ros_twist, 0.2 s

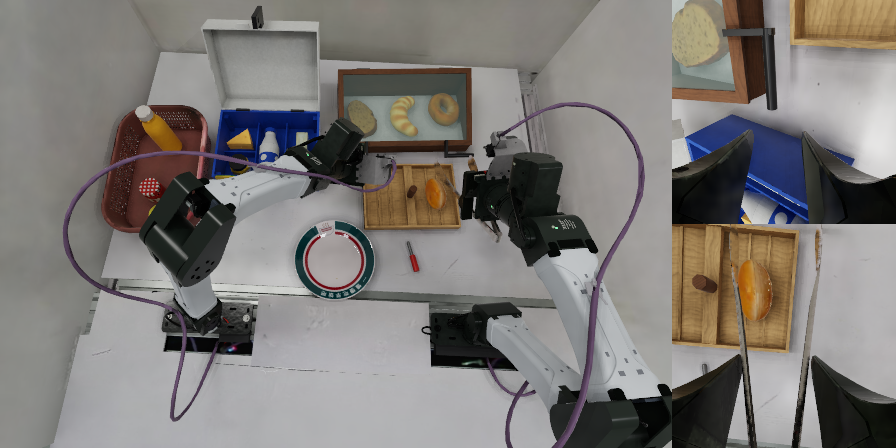R 269 -274 169, 69 8 -72, 14 -99 3, 57. L 384 17 92, 50 -40 -77, -84 -2 -54, 37. Camera -26 25 839, 31 0 -95, 5 -100 2

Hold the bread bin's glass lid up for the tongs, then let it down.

right_twist: {linear: {x: -0.004, y: 0.016, z: 0.007}, angular: {x: 0.00, y: 0.00, z: 0.04}}
right_gripper: {position: 0.054}
left_twist: {linear: {x: 0.013, y: -0.009, z: -0.036}, angular: {x: 0.02, y: 0.04, z: -0.01}}
left_gripper: {position: 0.037}
